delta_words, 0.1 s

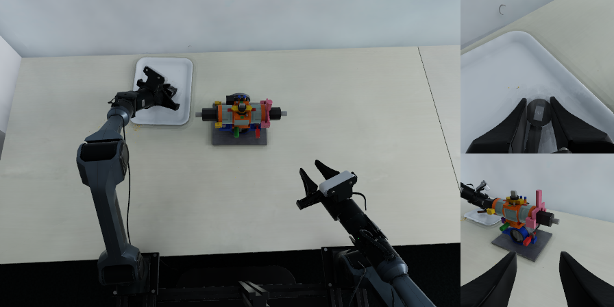R 217 787 242, -44 25 86, 89 1 45, 42. L -192 964 581, 46 61 65, 81 0 -58, 27. Camera 993, 1 94 34, 100 -1 0

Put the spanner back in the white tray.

R right 0 tipaway 0 open 1 L down 4 tipaway 0 close 27
